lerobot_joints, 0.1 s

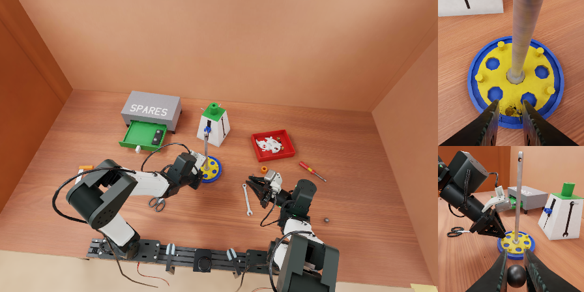R joints -14 64 6 39 -74 -19, 233 -143 170, 50 86 -9, 87 -50 2, 17. L joints -35 93 31 16 -3 -3, 312 52 47, 61 -33 -72, -49 -87 -1, 22. Camera -132 -47 920, 55 3 -83, 9 -100 2
{"right_j1.pos": -14.4, "right_j2.pos": 63.8, "right_j3.pos": 6.0, "right_j4.pos": 39.0, "right_j5.pos": -74.2, "right_j6.pos": -19.3, "right_grip.pos": 18, "left_j1.pos": -34.9, "left_j2.pos": 92.6, "left_j3.pos": 30.6, "left_j4.pos": 16.1, "left_j5.pos": -3.4, "left_j6.pos": -3.1, "left_grip.pos": 24}

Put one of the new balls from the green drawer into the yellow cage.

{"right_j1.pos": 0.5, "right_j2.pos": 86.4, "right_j3.pos": 17.8, "right_j4.pos": 43.6, "right_j5.pos": -56.8, "right_j6.pos": -17.9, "right_grip.pos": 2, "left_j1.pos": -32.3, "left_j2.pos": 82.8, "left_j3.pos": 34.2, "left_j4.pos": 1.8, "left_j5.pos": -2.5, "left_j6.pos": -6.4, "left_grip.pos": 24}
